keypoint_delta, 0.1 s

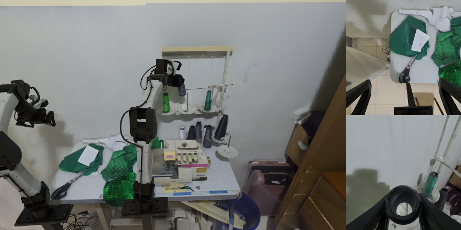R 37 361 998, 58 27 77, 80 -2 -59, 40. L -634 490 736, -2 90 44, 100 -1 7, 98. Camera 886, 0 51 86, 100 1 0

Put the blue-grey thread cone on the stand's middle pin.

R517483515506491498496492505 L500500500
